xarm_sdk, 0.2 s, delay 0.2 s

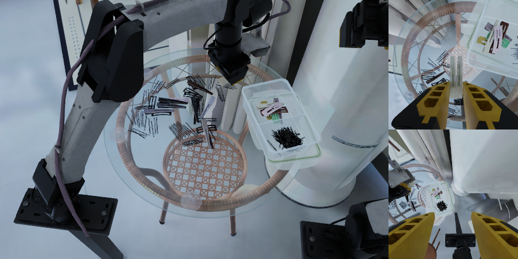R 275 -255 309, 46 -2 -89, 2 -100 3, 60. L 351 -20 109, 11 -10 -99, -79 -61 -3, 19. Camera -199 1 695, 54 7 -84, 12 -99 0
right.set_servo_cartesian([274.9, -255.2, 308.6, 178.2, -27.2, 1.7])
right.set_gripper_position(546)
left.set_servo_cartesian([351.4, -19.7, 108.7, -178.4, -8.7, -52.4])
left.set_gripper_position(170)

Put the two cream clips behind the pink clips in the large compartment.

right.set_servo_cartesian([275.2, -255.1, 308.4, 178.3, -27.2, 1.7])
right.set_gripper_position(543)
left.set_servo_cartesian([337.5, -80.3, 117.4, -178.7, -16.3, -55.4])
left.set_gripper_position(139)
